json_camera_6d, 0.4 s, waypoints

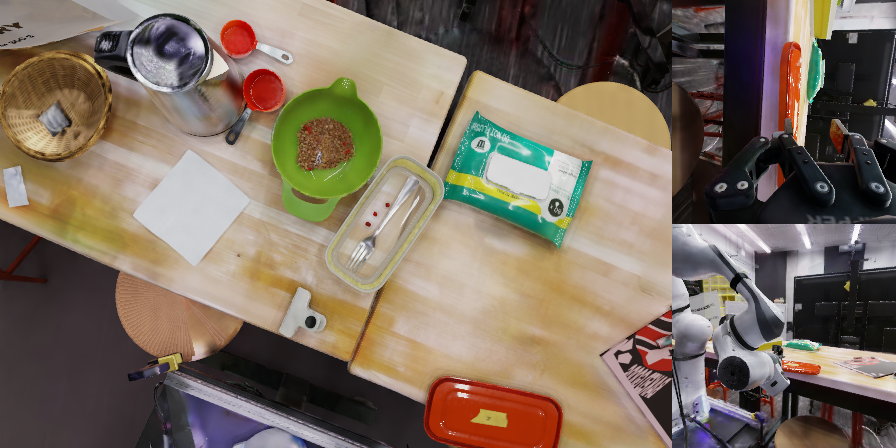R 234 422 929, 17 -95 27, 4 -27 -96, 46. Camera 991, 0 -4 -100
{"arm": {"position": [0.234, 0.422, 0.929], "rotation": [-0.984, -0.176, 0.013, 0.036, -0.273, -0.961], "gripper": 0.046}}

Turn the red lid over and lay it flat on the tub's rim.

{"arm": {"position": [0.249, 0.433, 0.965], "rotation": [-0.979, -0.206, 0.004, 0.009, -0.059, -0.998], "gripper": 0.046}}
